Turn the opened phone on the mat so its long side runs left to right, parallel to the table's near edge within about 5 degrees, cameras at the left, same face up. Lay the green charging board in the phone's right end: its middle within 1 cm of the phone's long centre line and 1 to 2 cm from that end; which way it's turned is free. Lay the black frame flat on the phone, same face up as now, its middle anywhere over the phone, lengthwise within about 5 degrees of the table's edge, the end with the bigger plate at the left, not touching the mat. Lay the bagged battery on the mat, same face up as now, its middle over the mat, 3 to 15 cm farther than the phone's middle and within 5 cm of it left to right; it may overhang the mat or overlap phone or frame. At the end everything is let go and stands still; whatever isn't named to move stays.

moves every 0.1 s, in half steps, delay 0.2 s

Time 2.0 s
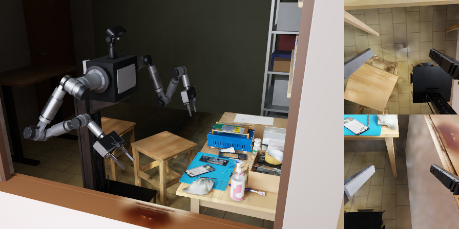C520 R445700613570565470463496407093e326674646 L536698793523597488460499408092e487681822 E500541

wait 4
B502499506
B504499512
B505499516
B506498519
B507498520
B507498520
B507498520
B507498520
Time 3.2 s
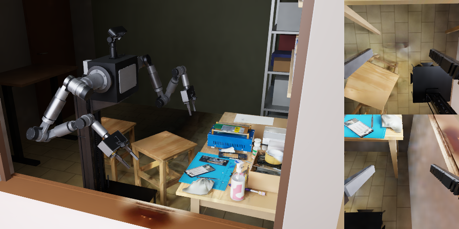C520 R452700614571565472467496406093e331674644 L536698798524597489464499407092e486681825 E500541

B507497520
B507497520
B507497520
B507498520
B507498520
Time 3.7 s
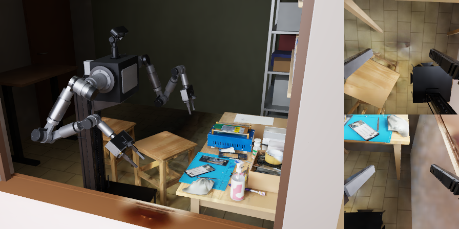C520 R461700616572565476472496404093e339674639 L535698804524597491469499405092e483681828 E500541

B507498520
B507497520
B507497520
B507497520
B507498520
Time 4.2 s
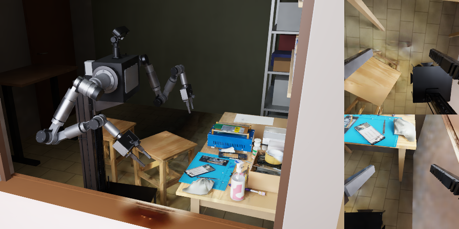C520 R469700619573565480477496403093e346674636 L534698810525597492474499404092e481681832 E500541

B507498520
B507498520
B507497520
B507497520
B507497520
